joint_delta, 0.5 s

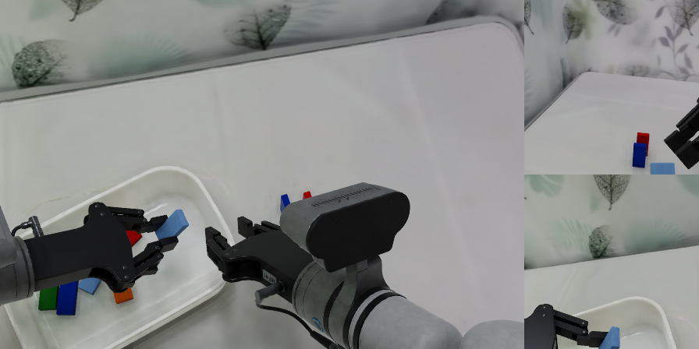R joints 35 105 -154 -101 -11 49 95, 372 35 111, 64 49 -59, 33 -87 -37, 32. L joints -22 -103 88 48 79 73 -77, 382 108 107, 29 -84 -46, -95 -32 0, 18. Camera 139 33 747, 42 -5 -91, -13 -99 0

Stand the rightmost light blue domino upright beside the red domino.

R489489548448540481536501 L372479432144409610757496
